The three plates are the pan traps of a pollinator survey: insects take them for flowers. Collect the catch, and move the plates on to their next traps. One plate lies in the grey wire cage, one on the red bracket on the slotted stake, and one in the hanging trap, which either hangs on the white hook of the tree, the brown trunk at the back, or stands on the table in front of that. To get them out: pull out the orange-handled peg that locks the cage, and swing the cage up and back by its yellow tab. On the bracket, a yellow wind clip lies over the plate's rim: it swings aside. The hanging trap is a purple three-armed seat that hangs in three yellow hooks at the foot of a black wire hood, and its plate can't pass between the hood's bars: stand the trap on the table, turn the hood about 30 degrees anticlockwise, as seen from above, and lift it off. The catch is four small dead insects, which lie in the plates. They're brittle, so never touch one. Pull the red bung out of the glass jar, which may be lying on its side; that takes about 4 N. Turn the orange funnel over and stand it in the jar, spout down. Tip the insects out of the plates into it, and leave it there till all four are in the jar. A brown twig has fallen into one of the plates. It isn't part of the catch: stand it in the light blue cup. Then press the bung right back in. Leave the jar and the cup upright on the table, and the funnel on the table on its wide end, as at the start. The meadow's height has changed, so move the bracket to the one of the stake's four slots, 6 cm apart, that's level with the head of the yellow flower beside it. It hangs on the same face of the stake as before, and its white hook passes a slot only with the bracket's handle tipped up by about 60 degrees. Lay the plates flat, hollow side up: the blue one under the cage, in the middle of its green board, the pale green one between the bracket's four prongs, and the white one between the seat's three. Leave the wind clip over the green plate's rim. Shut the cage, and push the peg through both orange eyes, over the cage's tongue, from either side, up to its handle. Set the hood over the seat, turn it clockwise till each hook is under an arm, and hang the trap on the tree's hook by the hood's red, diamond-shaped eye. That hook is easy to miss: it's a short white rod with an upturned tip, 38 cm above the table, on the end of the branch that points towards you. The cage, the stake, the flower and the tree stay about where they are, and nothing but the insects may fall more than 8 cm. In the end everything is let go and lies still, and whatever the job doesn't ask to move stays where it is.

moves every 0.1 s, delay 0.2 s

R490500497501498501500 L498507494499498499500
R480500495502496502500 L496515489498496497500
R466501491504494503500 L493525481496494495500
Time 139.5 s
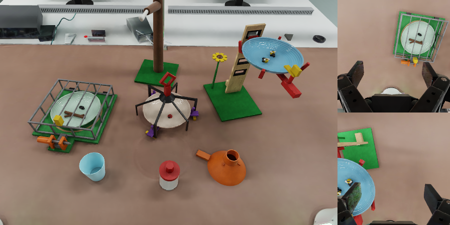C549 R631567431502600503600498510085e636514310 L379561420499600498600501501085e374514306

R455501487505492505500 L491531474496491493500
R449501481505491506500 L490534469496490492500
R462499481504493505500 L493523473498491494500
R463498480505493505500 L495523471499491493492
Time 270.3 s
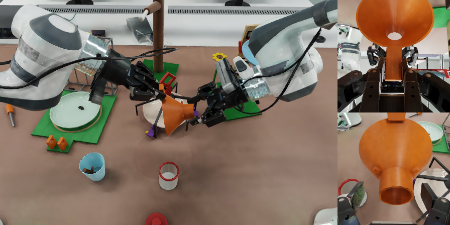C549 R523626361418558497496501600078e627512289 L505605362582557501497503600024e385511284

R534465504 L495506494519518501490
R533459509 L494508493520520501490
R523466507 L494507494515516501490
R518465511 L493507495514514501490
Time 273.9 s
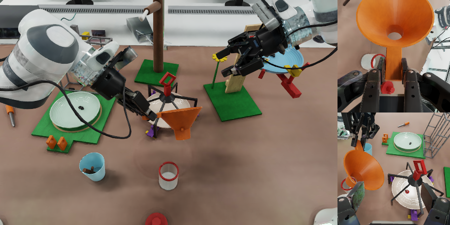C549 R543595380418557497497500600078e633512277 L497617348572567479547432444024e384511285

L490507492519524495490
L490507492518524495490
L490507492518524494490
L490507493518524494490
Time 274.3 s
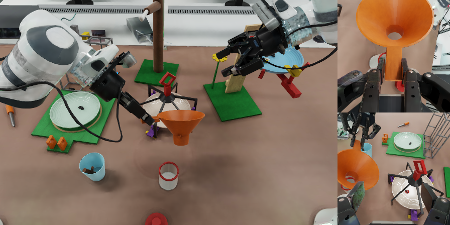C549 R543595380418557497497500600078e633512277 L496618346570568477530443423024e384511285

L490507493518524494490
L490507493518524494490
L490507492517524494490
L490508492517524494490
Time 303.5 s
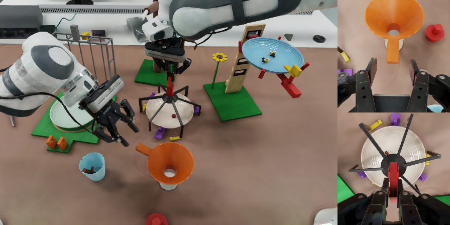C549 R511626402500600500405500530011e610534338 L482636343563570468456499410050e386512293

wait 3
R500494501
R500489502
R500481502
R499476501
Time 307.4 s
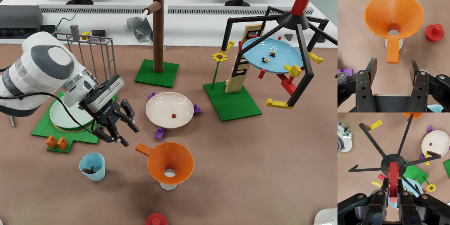C549 R569523354503600502424501565011e627513275 L482636343563570468456499410050e386512293

R542497487498505503490
R534498489498504504490
R536500491498504504490
R538501492498505503490
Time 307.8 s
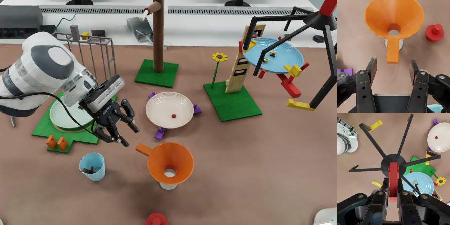C549 R580522352503600501430501571011e629514269 L482636343563570468456499410050e386512293

R543502493498506503490
R536502495499504502490
R538503498499504502490
R541505501500504501490
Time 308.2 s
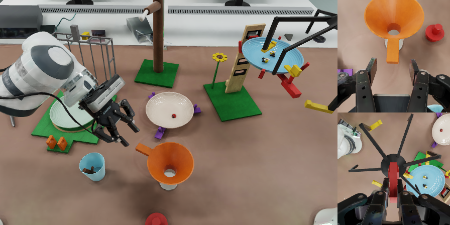C549 R592523351501600500436501577011e631515264 L482636343563570468456499410050e386512293

R546506504500506501490
R539505504500504500490e508502492
R539505508501504500490e509501495
R539506513501504500490
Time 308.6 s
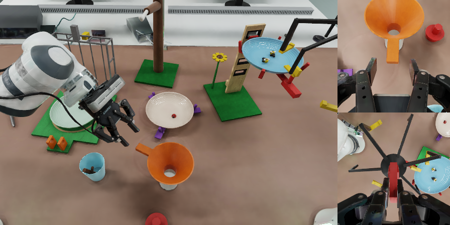C549 R604524351500600499442501582011e632516260 L482636343563570468456499410050e386512293

R542508517501505500490
R533507515501503500490
R532507519501503500490
R532507524501503500490
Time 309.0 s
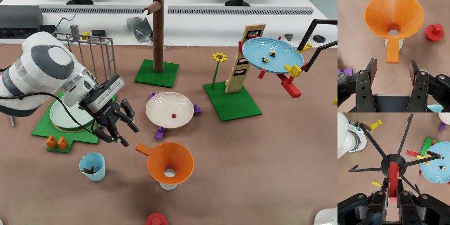C549 R615527354500600499449501586011e633517259 L482636343563570468456499410050e386512293

R536508530501504500490
R529506527
R528506533500502499490
R526506538500502499490
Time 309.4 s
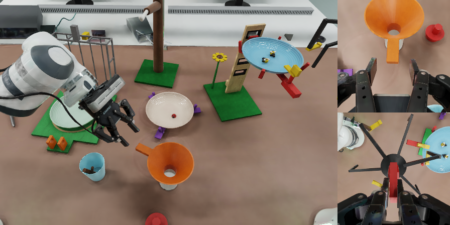C549 R625530360499600500455500589011e634516260 L482636343563570468456499410050e386512293

R527507544500502499490
R523505538
R522504538499501500490
R521502537
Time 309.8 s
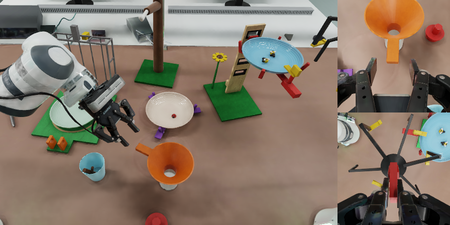C549 R632533368500600501459499591011e634515263 L482636343563570468456499410050e386512293

R519500537499501499490
R517498535
R515496532
R511494526500499499490
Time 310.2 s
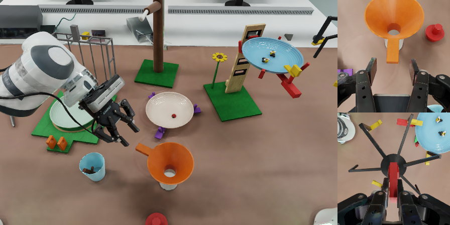C549 R638536376499600500463500593011e635513269 L482636343563570468456499410050e386512293

R509493523
R508493520
R508493519500499499490
R509494520
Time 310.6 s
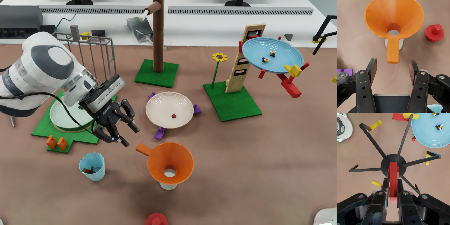C549 R640538381499600500464500593011e635512273 L482636343563570468456499410050e386512293

R509494520
R509495521
R507494520
R506494517
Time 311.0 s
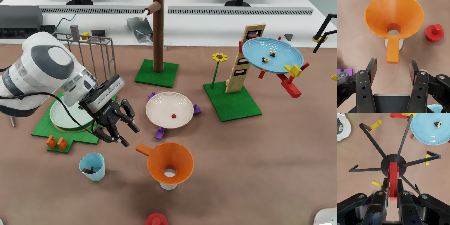C549 R642538383499600500465500594011e635512275 L482636343563570468456499410050e386512293

R504493515
R504492513
R504492512
R503492512
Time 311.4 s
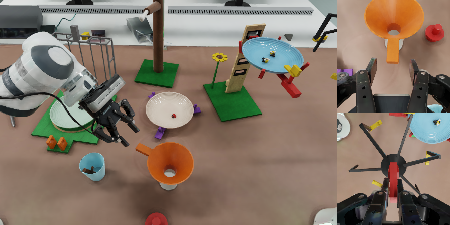C549 R642538385499600500466500594011e636512277 L482636343563570468456499410050e386512293

R503493512
R503493512
R503493512
R503493512
R503493512
R503493512
R503494511
R502495508
R500496503
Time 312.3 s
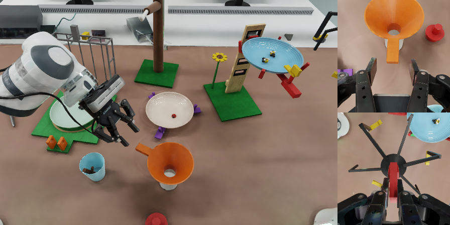C549 R643538387500600500464500593011e636512278 L482636343563570468456499410050e386512293

R499496499
R499496497
R499496496
R499496496
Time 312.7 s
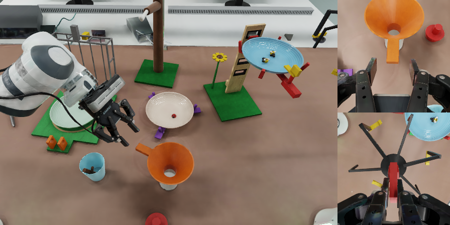C549 R644537389500600500464500593011e636511281 L482636343564570468456499410050e386512293

R499496496
R499497496
R499498496
R499498496
R499498496
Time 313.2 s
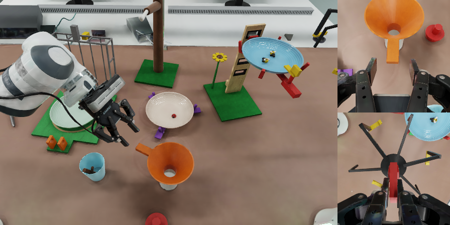C549 R644537389500600500464500593011e636511281 L482636343564570468456499410050e386512293

R499498496
R499498497 L500501503498498501500
R499498497 L500502506497495501500
R499498497 L499504512492489502500
R499499497 L499507517489484503500
R499499498 L498511522486481503495
R499499498 L499514524484479503495
R499499498 L499516526483478504493
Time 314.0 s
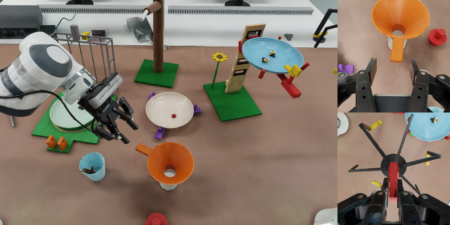C549 R644537389500600500464500593011e636511281 L481636346566569470465493406050e386512293

R499499498 L500517527482478504500
R499499498 L502516528483478504500
R499499498 L504515529483478503500
R499499498 L505515530483478503500
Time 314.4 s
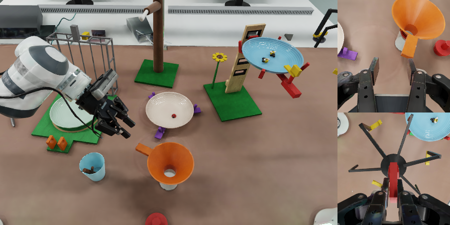C549 R644537388500600500464500593011e636511281 L479638352571566475487478403044e386513297

L505515530482478503500
L504515531482478503494
L504515531483478503494
L504516531483478503492
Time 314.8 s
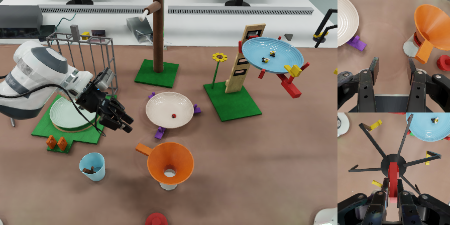C549 R644536388500600500464500593011e636511281 L479641358574564481509463408043e387514301

L504516531483479503500
L504516531483479503500
L504516531483478503500
L504517531483478503500
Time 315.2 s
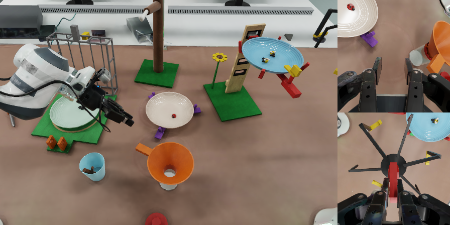C549 R643536388500600500463500593011e636511281 L478643365576563488529450419035e388515305

L504517531482478502500
L503517531482478502494
L503517532483478503494
L503518532483478503493
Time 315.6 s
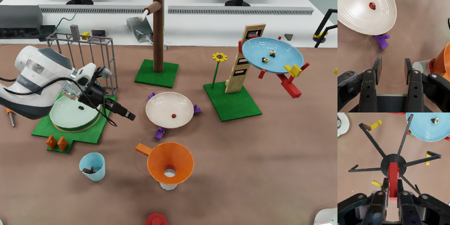C549 R643536388500600500463500593011e636511281 L478646372577563495546438436035e389516309

L503517531483478503500
L503518531483478503500
L503518531483478503500
L503518531483478503495
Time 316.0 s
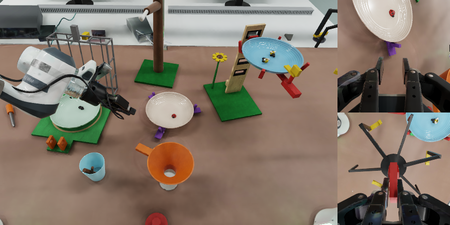C549 R643536388500600500463500593011e636511281 L477648380576565502560431459028e390518312

L503519531483478503495
L504520531483478503494
L505521531483478503500
L512525527486482502500
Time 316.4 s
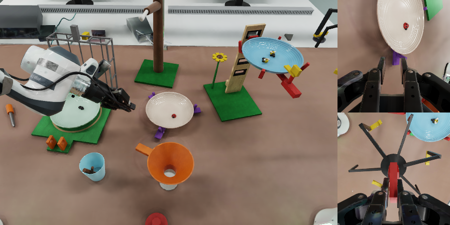C549 R643536388500600500463500593011e636511280 L476650387573567508568428485023e391520316

L517528522490486502500
L520529518493490502500
L519528515494493502500
L515523512495495501500
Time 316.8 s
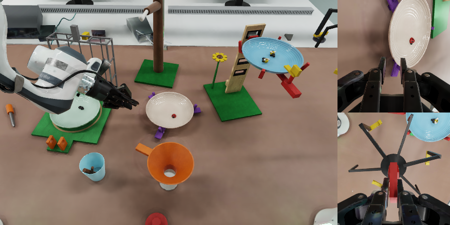C549 R643536388500600500463500593011e636511280 L476653392571569512569428504022e392522320

L513520511497496501500
L512518509498497501500
L512517508
L513517507
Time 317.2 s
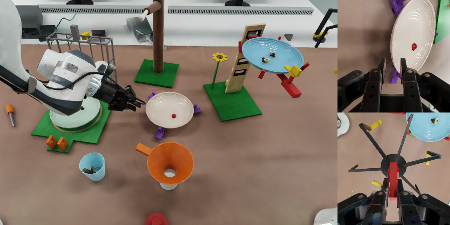C549 R643536388500600500463500593011e636511280 L480658395571570512569428511022e395526324

L513518507
L512519507
L510517506
L508515506
